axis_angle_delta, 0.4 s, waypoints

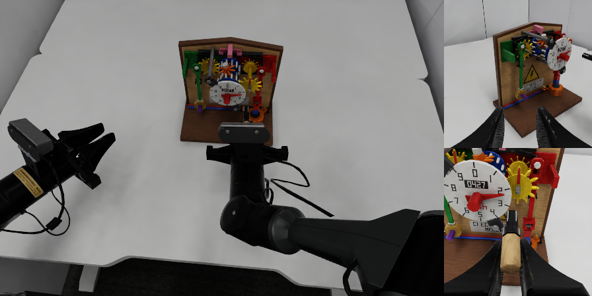R 366 -55 180, 95 5 -31, 7 -100 4, 11. L 297 201 222, 82 -55 -17, -56 -83 -1, 24. Camera 16 -43 702, 50 5 -87, 10 -99 0

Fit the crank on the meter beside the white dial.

right position: 2.6 -0.4 -0.3; rotation: 0.68 0.37 -0.64 3.1; gripper: 0.0
left position: -0.1 0.2 -0.1; rotation: -0.39 0.08 0.92 0.4; gripper: 2.6
